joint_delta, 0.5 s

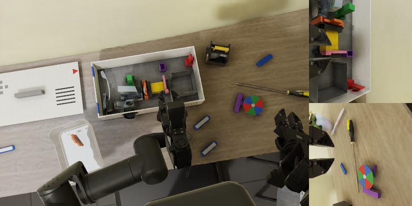R joints 104 -67 -38 -151 105 21 62, 241 -388 149, 62 -35 -71, 49 87 0, 24. L joints 159 159 104 -112 57 12 83, 375 -38 87, 81 0 -58, 0 -100 0, 26. Camera 202 34 990, 16 -3 -99, -16 -99 0

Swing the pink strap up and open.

L497505505518501496486479
